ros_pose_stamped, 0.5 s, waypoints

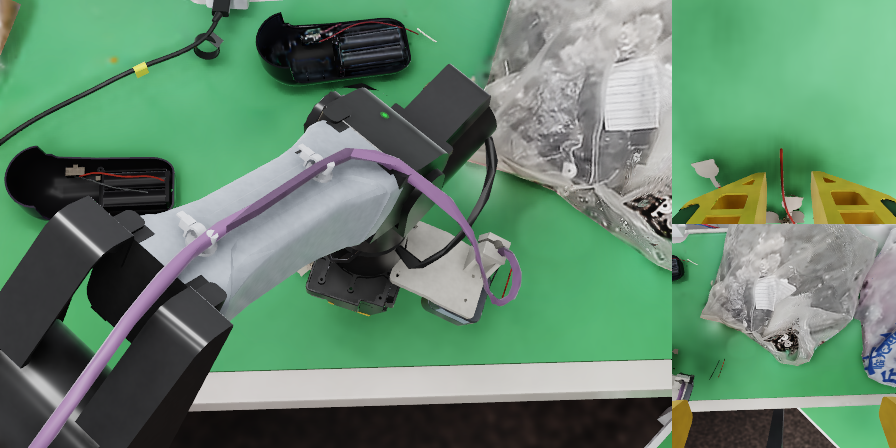R 277 -277 307, 46 -1 -89, -2 -100 0, 93. L 266 -17 15, -1 2 -100, -94 34 2, 18. Camera 18 1 856, 33 0 -94, -3 -100 -1
right_pose: {position: {x: 0.2771, y: -0.2774, z: 0.3074}, orientation: {x: 0.971, y: -0.012, z: 0.238, w: 0.000}}
right_gripper: {position: 0.0930}
left_pose: {position: {x: 0.2662, y: -0.0168, z: 0.0149}, orientation: {x: -0.572, y: 0.820, z: 0.014, w: 0.000}}
left_gripper: {position: 0.0184}

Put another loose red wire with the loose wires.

right_pose: {position: {x: 0.2769, y: -0.2773, z: 0.3076}, orientation: {x: 0.971, y: -0.012, z: 0.238, w: 0.000}}
left_pose: {position: {x: 0.2690, y: -0.0185, z: 0.0100}, orientation: {x: -0.578, y: 0.816, z: 0.006, w: 0.001}}
left_gripper: {position: 0.0193}
